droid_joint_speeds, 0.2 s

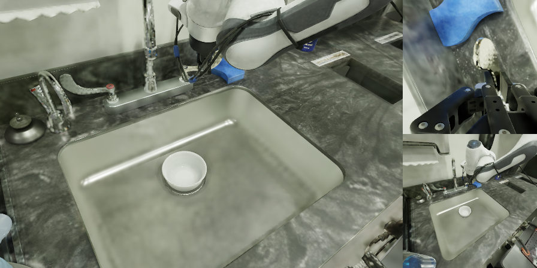R joints 14 42 2 -86 -35 140 -21, 769 149 63, 37 -28 -88, -78 43 -46, 15. Camera 263 551 455, 54 -46 -71, -57 -81 9

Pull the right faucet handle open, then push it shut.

[0.00, 0.01, 0.00, 0.02, 0.00, -0.02, -0.04, 1.00]
